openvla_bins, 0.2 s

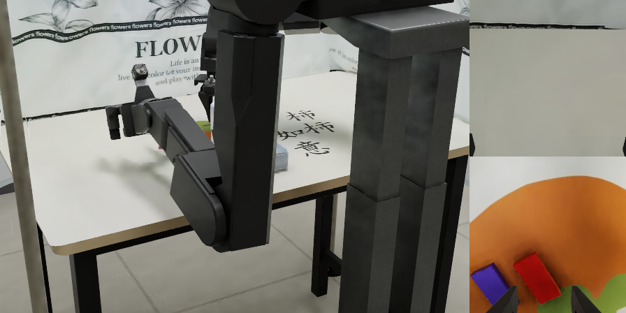R -37 -88 1561, -3 95 32, -98 -9 17, 35. L -215 -79 1463, -46 -1 89, 87 -18 45, 99. Camera 601, 0 -91 -41

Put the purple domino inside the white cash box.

131 126 131 130 152 137 93 128 128 128 128 128 128 252
